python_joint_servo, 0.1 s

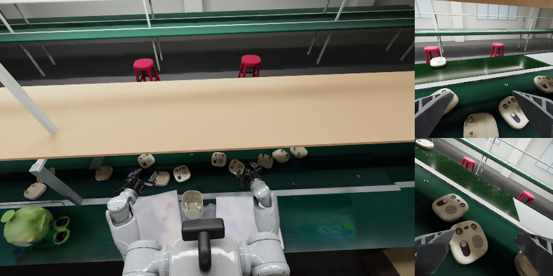R joints -98 -75 102 -122 -18 35 36, 496 -255 164, 91 17 -38, 32 -86 38, 79. L joints 96 -76 -121 -126 -5 49 -45, 458 301 240, 92 -28 -29, -29 -96 2, 79. Camera -105 -14 1142, 66 -2 -75, -5 -100 -2
right.servo_j([-1.706, -1.303, 1.785, -2.135, -0.306, 0.612, 0.626])
right.gripper.move(0.079)
left.servo_j([1.668, -1.324, -2.105, -2.206, -0.088, 0.857, -0.791])
left.gripper.move(0.079)

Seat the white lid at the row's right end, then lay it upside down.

right.servo_j([-1.694, -1.268, 1.684, -2.083, -0.404, 0.571, 0.579])
